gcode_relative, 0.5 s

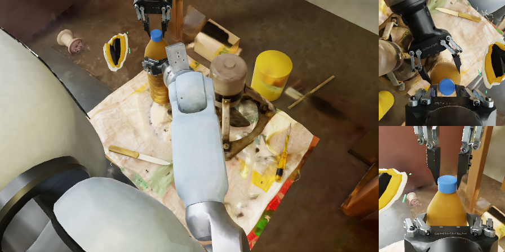R 491 205 210, 44 76 -47, 87 -50 0, 74. L 493 207 282, 0 0 -100, -60 80 0, 35. Camera 10 -300 959, 40 33 -86, 63 -77 0

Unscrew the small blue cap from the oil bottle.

T1 G91 G1 X0.3 Y-0.4 Z0.0 A0.0 B0.0 C0.0 S33.0
T2 G91 G1 X-0.5 Y-0.1 Z0.5 A0.1 B-0.1 C3.6 S0.0
